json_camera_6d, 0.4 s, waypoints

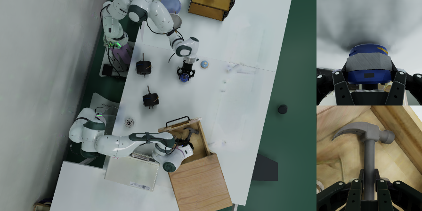R 203 244 1305, 42 -26 87, 87 38 -31, 21. L 210 -216 1544, -13 73 67, 98 19 -2, 72. Camera 1554, 0 -5 -100
{"right": {"position": [0.203, 0.244, 1.305], "rotation": [0.249, -0.888, -0.387, 0.870, 0.380, -0.313], "gripper": 0.021}, "left": {"position": [0.210, -0.216, 1.544], "rotation": [0.142, -0.652, 0.745, 0.981, 0.195, -0.017], "gripper": 0.072}}

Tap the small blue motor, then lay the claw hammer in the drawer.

{"right": {"position": [0.201, 0.248, 1.304], "rotation": [0.232, -0.885, -0.403, 0.866, 0.377, -0.329], "gripper": 0.000}, "left": {"position": [0.208, -0.217, 1.545], "rotation": [0.134, -0.656, 0.742, 0.981, 0.194, -0.006], "gripper": 0.033}}
